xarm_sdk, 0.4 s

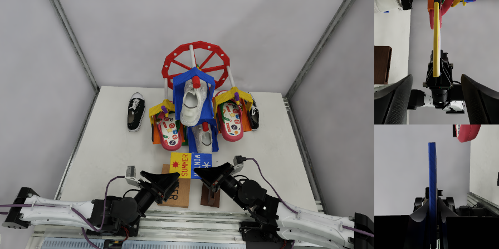R 155 -18 238, 69 73 -2, -1 -2 -100, 6. L 120 67 238, 83 -56 -4, 3 -3 100, 69. Camera -127 33 931, 57 0 -82, 3 -100 3
right.set_servo_cartesian([155.1, -17.8, 238.4, -91.0, -0.3, -43.4])
right.set_gripper_position(59)
left.set_servo_cartesian([119.7, 66.9, 238.5, 92.3, -0.7, 55.8])
left.set_gripper_position(679)

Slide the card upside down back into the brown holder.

right.set_servo_cartesian([155.1, -17.8, 238.2, -91.1, -0.3, -43.4])
right.set_gripper_position(0)
left.set_servo_cartesian([130.3, 50.4, 239.2, 90.5, 0.6, 54.4])
left.set_gripper_position(682)
